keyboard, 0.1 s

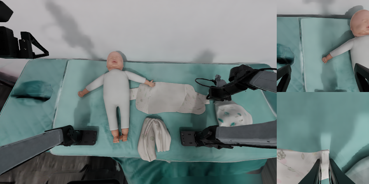R 451 555 176, 0 100 -1, 97 0 -24, 15. L -351 247 230, 0 88 47, 100 0 1, 98. Camera 569, 2 93 36, 100 -2 0

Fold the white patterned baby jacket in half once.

R> x15
